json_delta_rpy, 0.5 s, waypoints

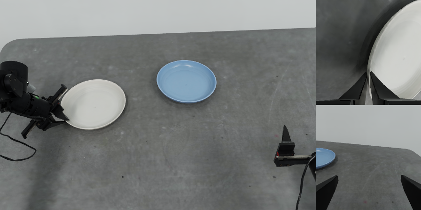R 243 -328 157, 98 -15 -12, -14 -98 13, 90. L 425 252 26, 27 -42 -87, 49 -71 50, 4. Camera -33 28 615, 63 -6 -77, -10 -100 0

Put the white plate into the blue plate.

{"left": {"position": {"x": 4.4, "y": -20.6, "z": 48.5}, "rotation": {"roll": 0.5, "pitch": 0.1, "yaw": 0.3}, "grip": 0.00}}
